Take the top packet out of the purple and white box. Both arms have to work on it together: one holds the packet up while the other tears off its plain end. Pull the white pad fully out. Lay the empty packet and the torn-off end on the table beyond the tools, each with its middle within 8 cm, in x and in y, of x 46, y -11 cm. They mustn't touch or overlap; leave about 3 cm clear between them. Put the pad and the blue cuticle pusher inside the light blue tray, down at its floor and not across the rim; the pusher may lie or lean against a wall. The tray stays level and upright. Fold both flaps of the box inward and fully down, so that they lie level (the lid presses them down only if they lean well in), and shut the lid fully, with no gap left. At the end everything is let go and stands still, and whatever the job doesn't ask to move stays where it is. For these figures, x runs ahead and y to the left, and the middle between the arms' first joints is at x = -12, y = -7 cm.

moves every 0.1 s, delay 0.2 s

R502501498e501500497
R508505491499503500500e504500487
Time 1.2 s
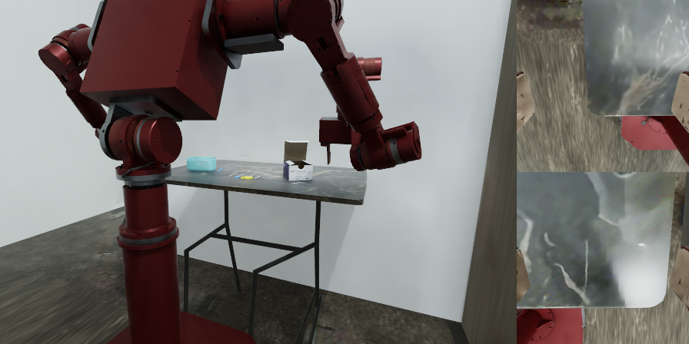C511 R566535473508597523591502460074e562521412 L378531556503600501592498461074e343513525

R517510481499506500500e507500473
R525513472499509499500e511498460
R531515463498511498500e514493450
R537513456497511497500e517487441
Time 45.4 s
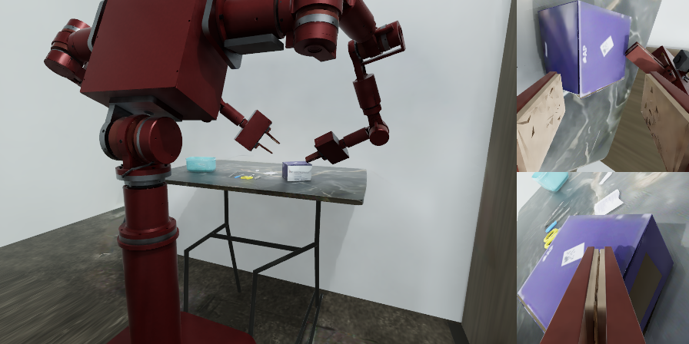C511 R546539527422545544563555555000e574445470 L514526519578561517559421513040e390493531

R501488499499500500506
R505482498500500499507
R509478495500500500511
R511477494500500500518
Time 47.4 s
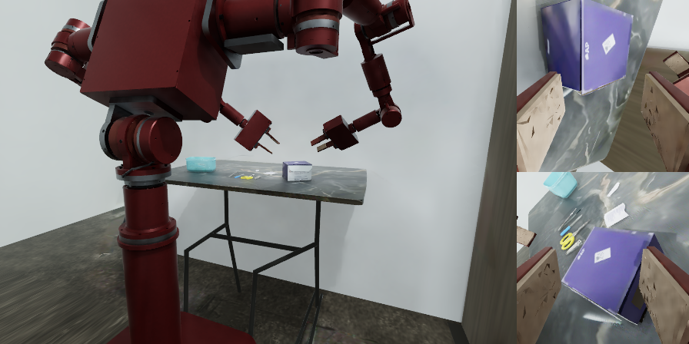C511 R553525523423547543564554555040e577432467 L513526519578561517559421513040e390492532

hold
hold
hold
hold
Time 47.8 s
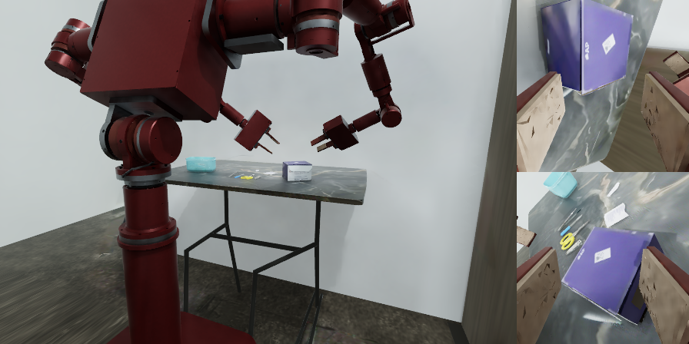C511 R553525523423547543564554555040e577432467 L513526519578561517559421513040e390492532

done
